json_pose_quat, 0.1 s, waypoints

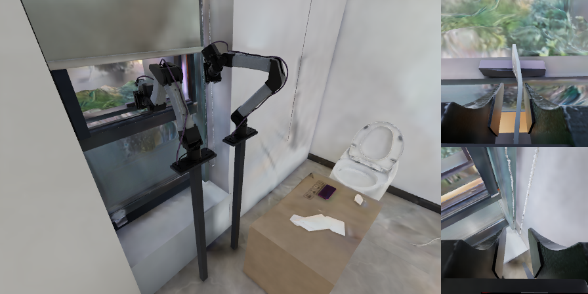R 260 -187 1272, 79 -46 -41, -50 -86 0, 34. L 553 130 1152, 100 -3 -4, -3 -100 0, 30. Camera -634 633 1572, 60 -61 -52, -71 -70 0
{"right": {"position": [0.260, -0.187, 1.272], "rotation": [0.141, 0.811, -0.220, 0.523], "gripper": 0.034}, "left": {"position": [0.553, 0.130, 1.152], "rotation": [0.011, 0.722, -0.013, 0.692], "gripper": 0.030}}

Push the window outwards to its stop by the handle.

{"right": {"position": [0.261, -0.187, 1.271], "rotation": [0.147, 0.809, -0.220, 0.525], "gripper": 0.035}, "left": {"position": [0.554, 0.133, 1.155], "rotation": [0.012, 0.753, -0.019, 0.658], "gripper": 0.031}}
